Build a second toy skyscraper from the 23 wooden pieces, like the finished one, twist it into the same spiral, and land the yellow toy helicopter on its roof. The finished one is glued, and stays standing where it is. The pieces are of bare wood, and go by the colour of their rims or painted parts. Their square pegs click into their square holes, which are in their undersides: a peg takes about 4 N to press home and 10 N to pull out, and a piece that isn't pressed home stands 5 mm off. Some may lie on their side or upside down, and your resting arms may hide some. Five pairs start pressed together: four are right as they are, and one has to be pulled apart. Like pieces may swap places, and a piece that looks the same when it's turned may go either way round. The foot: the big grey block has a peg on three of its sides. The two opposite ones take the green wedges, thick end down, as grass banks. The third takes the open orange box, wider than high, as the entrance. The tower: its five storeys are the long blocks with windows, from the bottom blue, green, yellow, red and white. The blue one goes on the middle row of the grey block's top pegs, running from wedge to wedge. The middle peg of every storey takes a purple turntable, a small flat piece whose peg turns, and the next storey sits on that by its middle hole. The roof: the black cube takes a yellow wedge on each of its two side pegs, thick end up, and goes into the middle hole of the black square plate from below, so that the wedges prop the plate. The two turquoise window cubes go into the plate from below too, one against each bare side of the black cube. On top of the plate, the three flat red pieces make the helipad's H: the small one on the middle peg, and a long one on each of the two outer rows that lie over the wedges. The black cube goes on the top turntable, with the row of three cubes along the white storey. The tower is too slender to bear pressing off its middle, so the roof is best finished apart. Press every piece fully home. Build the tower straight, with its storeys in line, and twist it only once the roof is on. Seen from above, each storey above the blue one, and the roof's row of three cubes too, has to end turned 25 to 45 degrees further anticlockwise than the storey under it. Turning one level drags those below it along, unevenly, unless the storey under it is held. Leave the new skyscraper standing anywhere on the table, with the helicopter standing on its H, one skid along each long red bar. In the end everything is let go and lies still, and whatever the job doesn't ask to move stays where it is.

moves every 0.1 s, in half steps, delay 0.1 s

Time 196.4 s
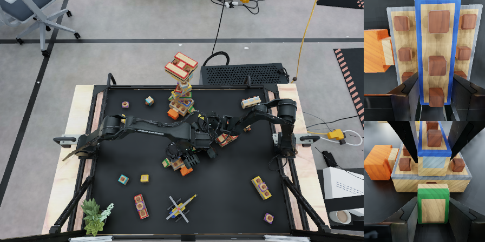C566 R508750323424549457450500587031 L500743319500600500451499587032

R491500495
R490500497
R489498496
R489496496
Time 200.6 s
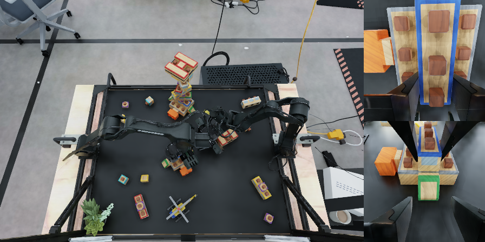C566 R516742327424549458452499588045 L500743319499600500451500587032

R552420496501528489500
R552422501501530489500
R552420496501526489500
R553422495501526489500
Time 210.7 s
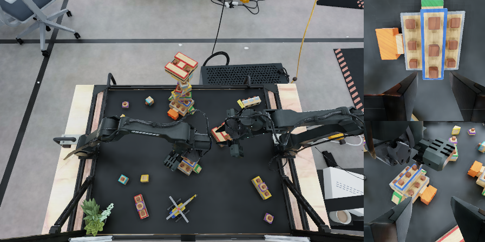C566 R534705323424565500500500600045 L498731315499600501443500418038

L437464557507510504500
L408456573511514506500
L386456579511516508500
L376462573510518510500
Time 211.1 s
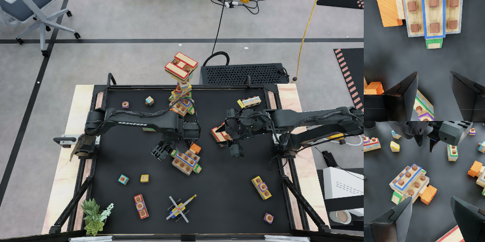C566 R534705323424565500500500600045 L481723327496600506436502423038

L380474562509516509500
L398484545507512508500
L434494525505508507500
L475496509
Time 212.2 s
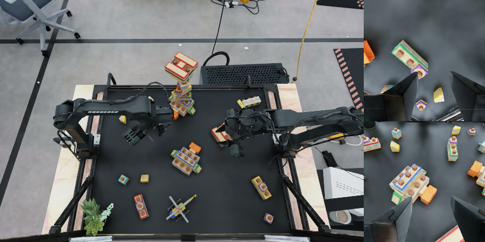C566 R534705323424565500500500600045 L460719338490599512429501429038

L411568609522470526500
L370582625526464537500
L348580611525462538500
L354562580518468535500
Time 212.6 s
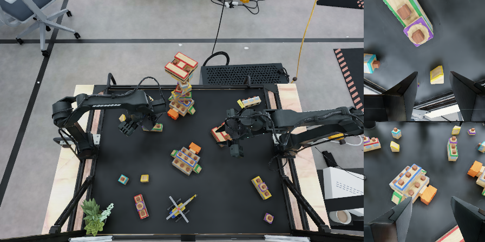C566 R534705323424565500500500600045 L437733360465591522447500415038

L401538544510480524500
L457514515504492509500
L492502502
hold
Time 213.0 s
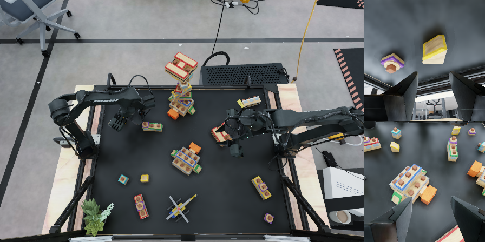C566 R534705323424565500500500600045 L425738365455586523454500411038

hold
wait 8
L496510503499502502508
L491520504499504502508
L487528502499506502505
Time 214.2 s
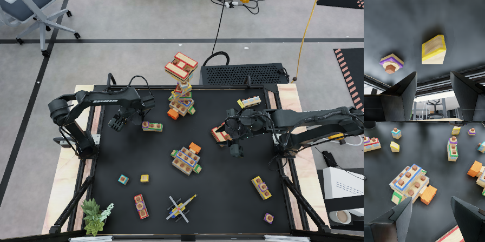C566 R534705323424565500500500600045 L423739365455586523453499412045

L488528505
L493518501
L495518502
L495524502
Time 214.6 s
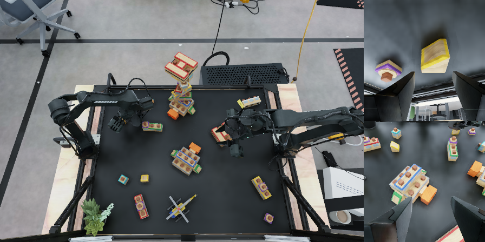C566 R534705323424565500500500600045 L422744366455586524452499413045

L491528504
L494520503
L496516500
L496516500
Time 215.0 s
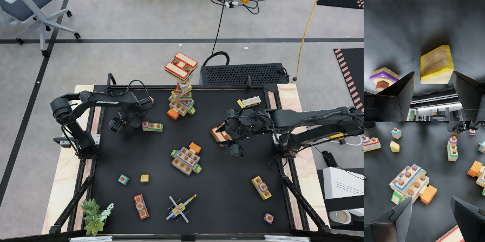C566 R534705323424565500500500600045 L421748367455586524452499412045

L496514500
L497508501
L498504499500502500460
L498502499500502500460
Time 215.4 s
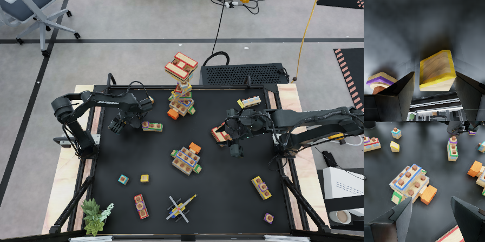C566 R534705323424565500500500600045 L420750367456586524451499413033

L498502499499500502468
L498500499499500502470
L500500500500502500470
L500502500500500500470
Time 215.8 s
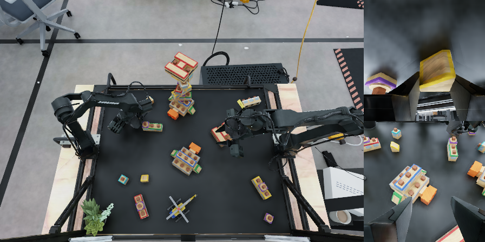C566 R534705323424564500500500600045 L420750367455586524451499413031

L498488499
L500476500
L500480500
L501480498
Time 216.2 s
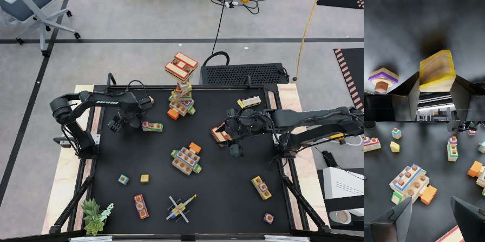C566 R534705323424564500500500600045 L420747367455586524451499413031

L501476498
L500470500
L500470500
L501470498
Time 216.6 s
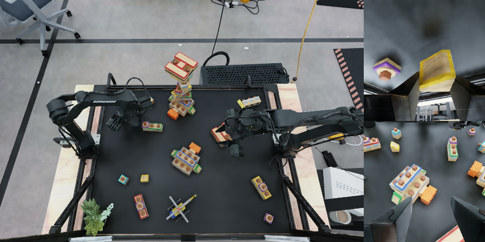C566 R534705323424565500500500600045 L421742367456586524451499413031

L500482500
L499494502
hold
hold
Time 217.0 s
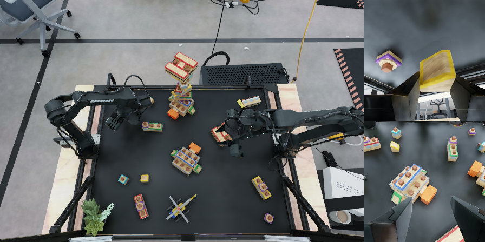C566 R534705323424565500500500600045 L421739367455586524451499413031

hold
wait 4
R505508512498504495500
R524536543495518484500
R555568578489538469500
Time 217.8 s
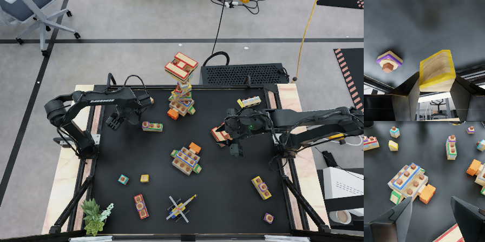C566 R535708326427568503505501600045 L421739367456586524451499413031

R590594602485554456500
R622606606480564448500
R643602589475570445500
R652588564473570449500
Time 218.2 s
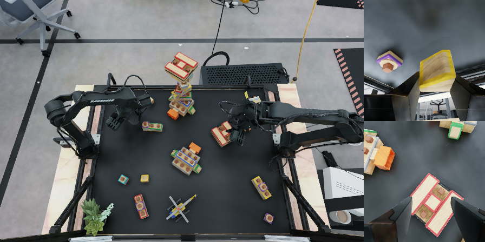C566 R558727347458589517547505588045 L421739367456586524451499413031

R642568536474562456500
R613548514478550465500
R572528503486532479500
R529510497493512492500
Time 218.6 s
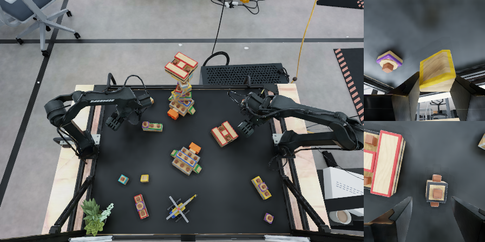C566 R581738351488598513576501565045 L421739367456586524451499413031

R505502498
hold
hold
hold
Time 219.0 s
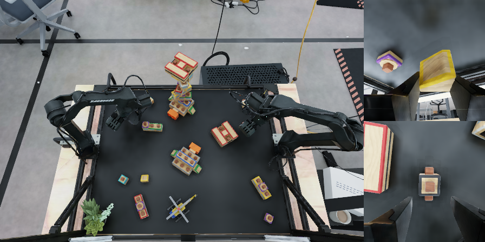C566 R581738351489599513576500564045 L421739367456586524451499413031

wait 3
R499522502
R498546504
R496556503
R495552504
R499538502
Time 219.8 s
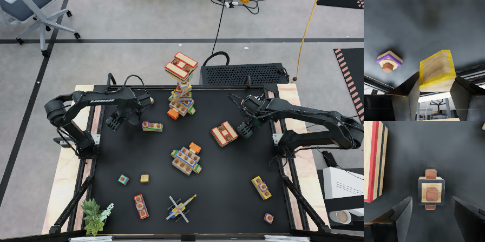C566 R581747352489599513577500564045 L421739367456586524451499413031

R500524500
R500512500
R500508500
R503504499500500500460
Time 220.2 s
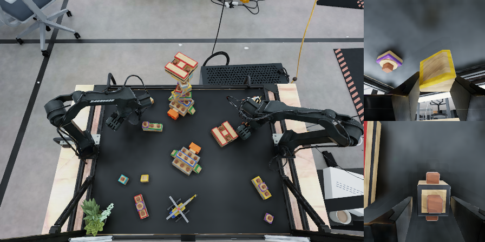C566 R580750352489599513577501564045 L421739367456586524451499413031

R500502500502500501460
R501502498501500498468
R500500500501500498470
R502500501500500500470
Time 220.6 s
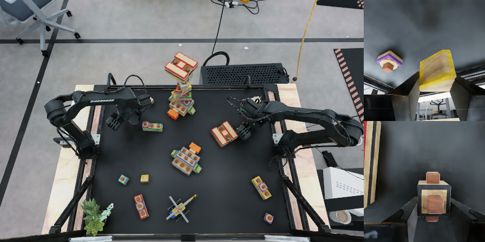C566 R580750352489599513576500565031 L421739367456586524451499413031

R501502498500500500470
R501490498
R501476498
R500450500
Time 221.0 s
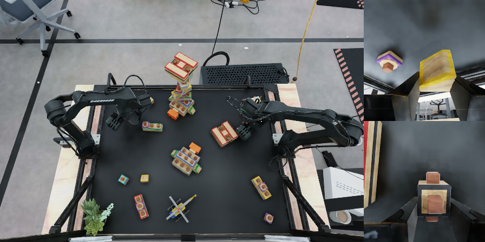C566 R581748352489599513576500565031 L421739367456586524451499413031

R500434500
R502456501
R500486500
hold
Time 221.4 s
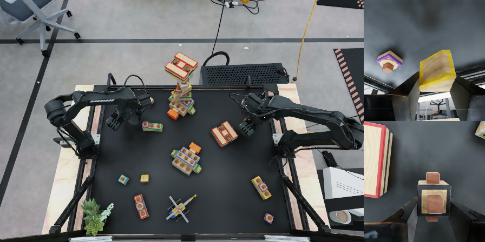C566 R581740352489599513576500564031 L421739367456586524451499413031

hold
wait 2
R496500503
R484498512509500500490
R463492526520500502490
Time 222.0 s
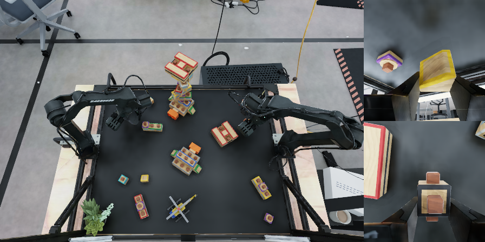C566 R579740353489598514576499565031 L421739367456586524451499413031

R442488535529500505490
R424484536535500508490
R404478534541500513490
R387470523546502520490
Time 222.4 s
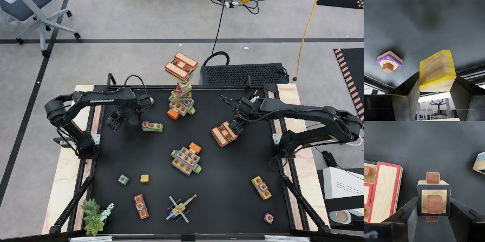C566 R565738359484592537576488564031 L421739367456586524451499413031

R374462506545502529490
R365456488543504537490
R365452463541504543490
R372450442535504549490
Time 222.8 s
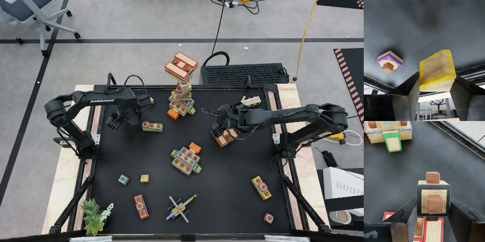C566 R539730357466570562580487558031 L421739367456586524451499413031

R388450425529504552490
R406454413521504553490
R425458407516502550490
R444464410512502545490
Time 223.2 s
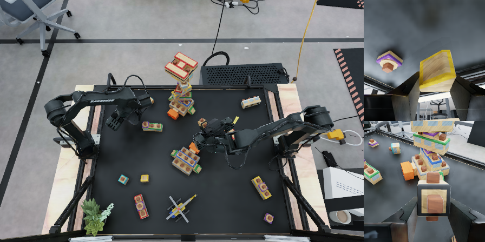C566 R519722340447543573583507556031 L421739367456586524451499413031

R460472423506502540490
R475480441503500529490
R490488465501500519490
R496496486501500507490
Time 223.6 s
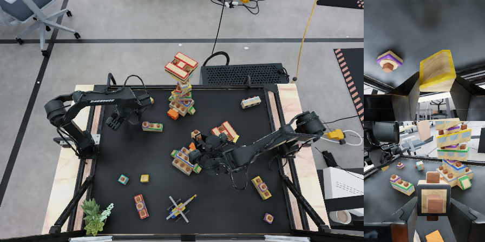C566 R513718328439529574579523556031 L421739367456586524451499413031

hold
hold
hold
hold
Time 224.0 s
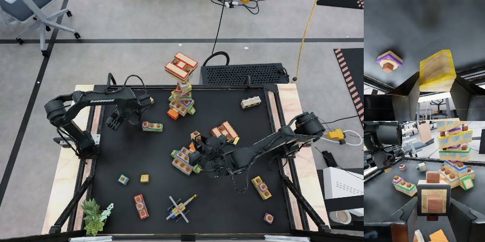C566 R513718328439529574580523556031 L421739367456586524451499413031

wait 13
R495498497499500502490
R483498493500502509490
R471496491498504520490
R462496486498506529490
R459494484496508532490
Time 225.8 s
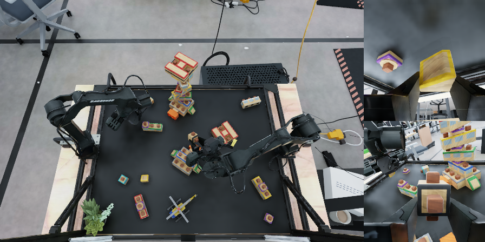C566 R508717326438522575578533554031 L421739367456586524451499413031

R462494486496510532490
R469500490495508529490
R478500490496506523490
R487502495499504515490
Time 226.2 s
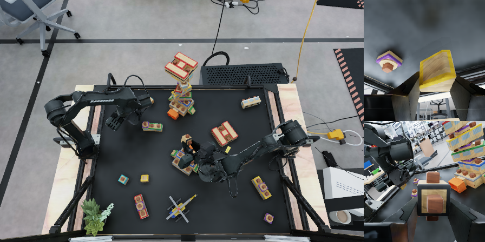C566 R501717323439511579572551548031 L421739367456586524451499413031

R496502500499502506490
hold
hold
hold
